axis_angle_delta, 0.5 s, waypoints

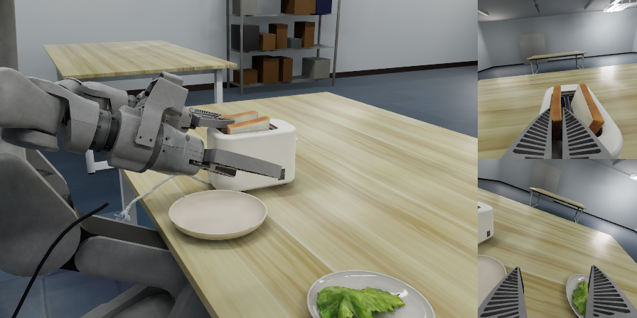R 356 -261 207, 92 0 -40, 14 -94 31, 119. L 501 159 170, 97 -2 -25, -5 -99 -10, 15. Camera 37 -877 483, 41 85 -34, 90 -43 0

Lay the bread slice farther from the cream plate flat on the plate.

left position: 0.1 0.2 0.8; rotation: 0.63 -0.08 0.77 0.5; gripper: 1.3
